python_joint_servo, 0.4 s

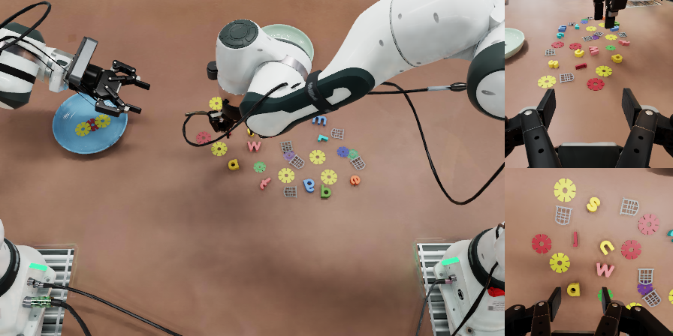R joints 34 30 26 -109 -18 136 61, 331 13 108, 1 2 -100, 15 -99 -2, 55. L joints -2 27 -3 -131 -75 105 157, 421 253 124, -21 -92 -33, -98 22 0, 70. Camera -214 -5 1083, 42 -1 -91, -2 -100 0
right.servo_j([0.585, 0.530, 0.459, -1.907, -0.322, 2.377, 1.063])
right.gripper.move(0.055)
left.servo_j([-0.029, 0.475, -0.047, -2.280, -1.306, 1.839, 2.734])
left.gripper.move(0.070)

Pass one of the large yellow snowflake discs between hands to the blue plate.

right.servo_j([0.667, 0.691, 0.423, -1.715, -0.368, 2.324, 1.071])
